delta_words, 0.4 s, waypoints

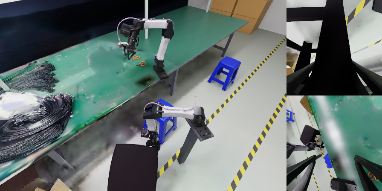R -131 611 998, -34 88 -32, -33 21 92, 90. L 70 1231 503, 0 90 -43, 99 -6 -12, 71. Camera 895, -1 73 69, 100 1 0

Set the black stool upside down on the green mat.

R left 1 down 1 near 4 tipnear 1 L left 18 up 15 away 7 tipaway 1 cw 2 tipleft 1 close 40
